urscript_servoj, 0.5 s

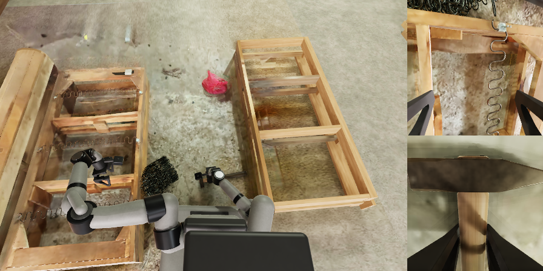R joints -2 12 -40 -88 -69 26 -74, 396 -17 13, -2 10 -99, 98 18 0, 28. L joints -28 103 -33 -95 18 -9 -90, 287 495 347, -31 -24 -92, -92 -15 35, 89. Camera -105 42 1448, 50 -1 -87, 1 -100 1
servoj([-0.0333, 0.2128, -0.6964, -1.5278, -1.2084, 0.4509, -1.2891]) # right
rq_move(177) # right
servoj([-0.4973, 1.7919, -0.5843, -1.6521, 0.3192, -0.1555, -1.5706]) # left
rq_move(2) # left

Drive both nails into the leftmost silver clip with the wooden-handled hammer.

servoj([-0.0365, 0.2509, -0.7190, -1.6217, -1.2130, 0.4918, -1.3486]) # right
rq_move(255) # right
